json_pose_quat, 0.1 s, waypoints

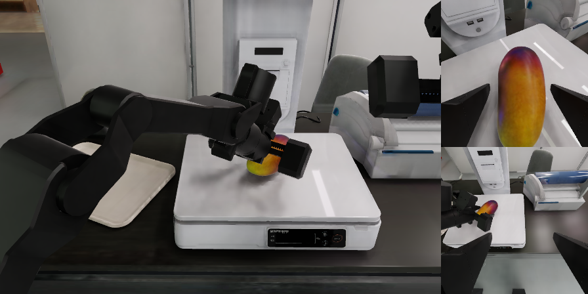R 350 -248 321, 76 2 -65, 0 -100 -2, 86. L 541 -92 128, 65 -40 -65, -53 -85 -1, 86. Camera -49 -2 506, 85 1 -52, 1 -100 0
{"right": {"position": [0.350, -0.248, 0.321], "rotation": [0.010, -0.908, 0.003, -0.418], "gripper": 0.086}, "left": {"position": [0.541, -0.092, 0.128], "rotation": [0.112, 0.872, -0.253, 0.404], "gripper": 0.086}}

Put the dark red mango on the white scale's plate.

{"right": {"position": [0.350, -0.248, 0.322], "rotation": [0.010, -0.908, 0.003, -0.419]}, "left": {"position": [0.512, -0.074, 0.194], "rotation": [0.118, 0.870, -0.254, 0.407]}}
